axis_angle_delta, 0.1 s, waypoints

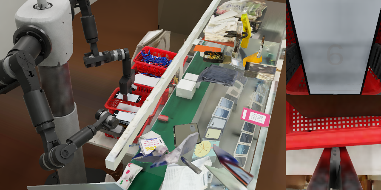R 359 -166 56, 13 45 -88, 96 -27 0, 0. L 377 101 127, 0 0 -100, -18 -98 0, 71. Camera 697 -1509 1366, -11 79 -60, 99 14 0

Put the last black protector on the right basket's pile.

right position: -0.1 0.1 0.2; rotation: 0.94 -0.34 0.04 0.5
left position: 1.1 -5.9 2.8; rotation: 0.04 -0.64 -0.76 0.3; gripper: 6.8
